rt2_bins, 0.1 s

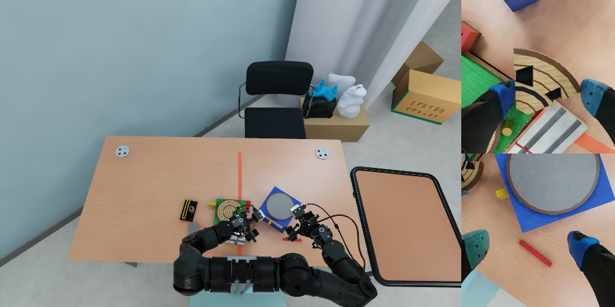R 235 -235 187, 47 32 -82, 57 -82 1, 71. L 250 -54 44, 18 -28 -94, -85 -53 0, 58. Camera -84 30 1320, 51 1 -86, 1 -100 0

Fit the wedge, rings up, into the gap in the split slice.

0 128 128 128 128 128 128 59 138 137 125 129 125 117 208
